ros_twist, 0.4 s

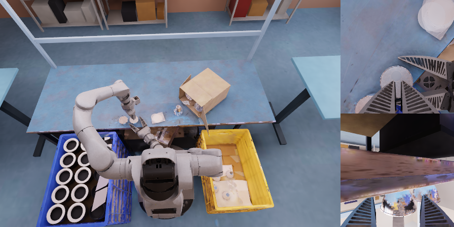R 500 223 32, 81 59 -8, -59 81 0, 91. L 506 230 73, -1 -2 -100, -75 -66 2, 10. Camera -176 -38 1318, 50 -2 -87, -4 -100 0

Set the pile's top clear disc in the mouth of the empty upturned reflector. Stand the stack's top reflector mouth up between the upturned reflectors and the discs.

right_twist: {linear: {x: -0.037, y: -0.051, z: 0.053}, angular: {x: 0.56, y: 0.35, z: -0.13}}
right_gripper: {position: 0.093}
left_twist: {linear: {x: 0.010, y: -0.004, z: 0.102}, angular: {x: -0.14, y: -0.05, z: -0.25}}
left_gripper: {position: 0.084}
